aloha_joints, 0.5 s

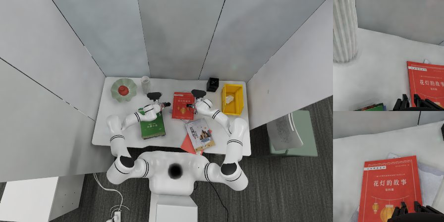R joints 57 98 -134 -61 -124 -57 231, 459 -117 75, 32 13 -94, -3 -99 -15, 19. L joints -50 -96 139 76 139 45 -250, 465 68 91, 48 -28 -83, -1 -95 32, 12. Camera 16 49 1310, 30 1 -95, 6 -100 0
[-0.867, -1.674, 2.420, 1.322, 2.428, 0.793, -4.366, 0.20, 1.000, 1.703, -2.330, -1.060, -2.159, -0.993, 4.038, 0.31]

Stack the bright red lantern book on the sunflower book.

[-0.967, -1.896, 2.442, 0.926, 2.409, 0.608, -4.255, 0.20, 0.977, 1.708, -2.326, -0.938, -2.144, -0.920, 3.953, 0.31]
